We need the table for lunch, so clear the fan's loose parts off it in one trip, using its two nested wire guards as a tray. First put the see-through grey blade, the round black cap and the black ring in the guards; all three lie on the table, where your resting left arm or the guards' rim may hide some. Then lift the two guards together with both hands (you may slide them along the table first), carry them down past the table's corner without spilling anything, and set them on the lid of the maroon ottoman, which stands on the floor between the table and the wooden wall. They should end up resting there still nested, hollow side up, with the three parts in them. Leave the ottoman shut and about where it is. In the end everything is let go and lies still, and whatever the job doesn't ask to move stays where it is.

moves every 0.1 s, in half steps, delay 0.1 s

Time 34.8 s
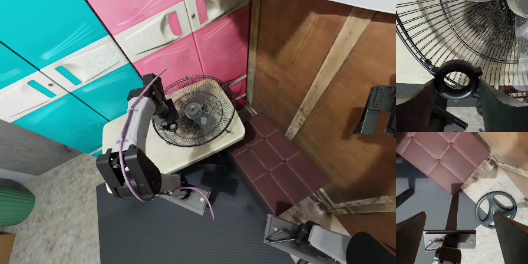C559 R588606298517587545594500465087 L438645344488595528593501537053

L535514554509506504490
L539524555507510505490
L529544536505506503490
L515562519
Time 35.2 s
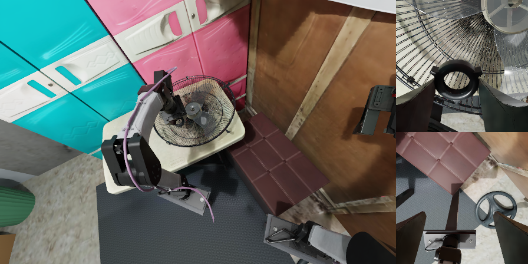C559 R588606298517587545594500465087 L443649352490594532595499531053

L508566500
L507568494495496503490
L506558499
L504552499
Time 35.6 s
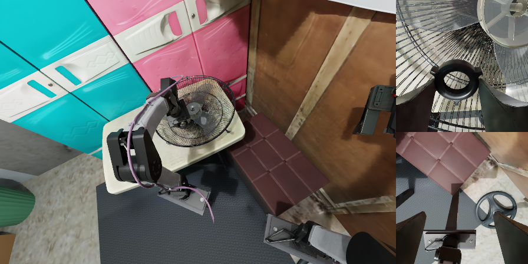C559 R588606298517587545594500465087 L444660354490594533595499531053

L503544497
L503532497
L504526499
L504522499
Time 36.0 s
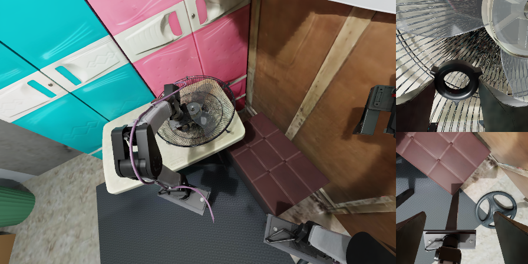C559 R588606298517587545594500465087 L444667354490594533595499531053

L504520501
L504516499
L504516501
L504516501
